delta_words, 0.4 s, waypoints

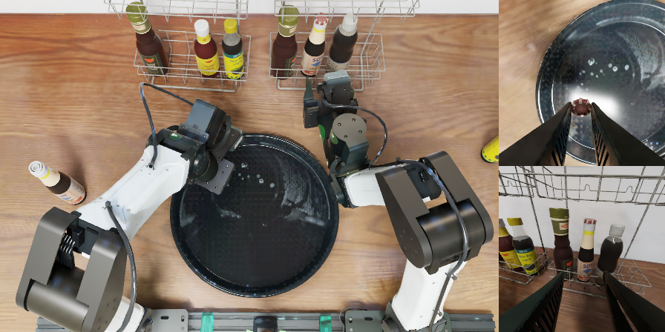R 145 745 452, -13 9 99, 99 -10 14, 54. L -71 822 274, 20 97 16, 86 -9 -50, 28. Camera 896, 0 94 34, 100 0 0

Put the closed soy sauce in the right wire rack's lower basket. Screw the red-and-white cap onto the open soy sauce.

R left 31 up 11 near 110 tipaway 18 ccw 31 tipright 29 close 1 L right 35 up 62 near 28 tipaway 22 cw 19 tipright 35 close 4
